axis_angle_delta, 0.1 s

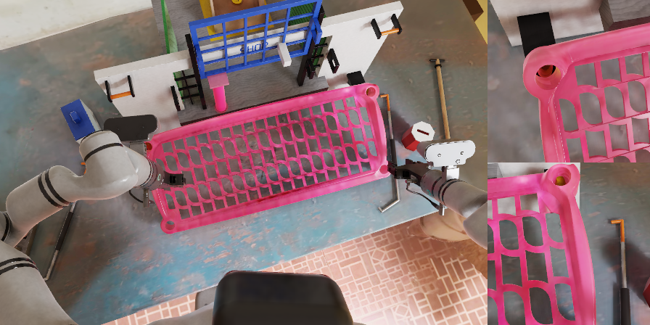R 392 -349 105, 53 11 -84, 16 -99 -3, 40. L 312 200 161, 13 -9 -99, 8 -99 10, 40. Camera 117 27 992, 29 1 -96, 3 -100 0

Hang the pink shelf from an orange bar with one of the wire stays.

right position: -4.5 -2.1 -1.7; rotation: 0.04 0.77 -0.64 8.4; gripper: 4.0
left position: 1.9 -5.3 3.0; rotation: -0.38 -0.34 -0.86 15.6; gripper: 4.0
